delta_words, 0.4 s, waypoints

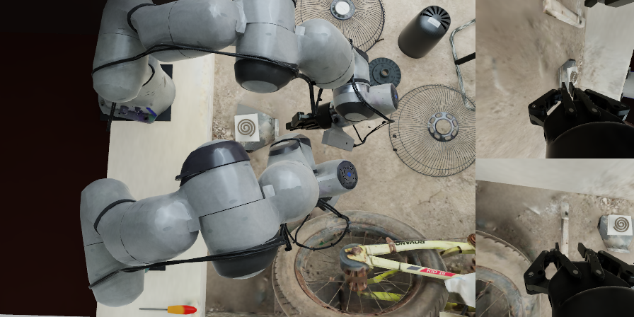R 138 1338 129, -37 93 -2, -9 -1 100, 52. L 180 1358 331, -69 72 -6, -72 -69 3, 14. Camera 1438, 1 99 17, 100 -1 0

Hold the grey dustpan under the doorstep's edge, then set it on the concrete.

R left 2 down 1 away 5 tipaway 1 cw 1 tipleft 1 open 1 L right 6 up 26 away 6 tipaway 1 tipleft 1 close 1
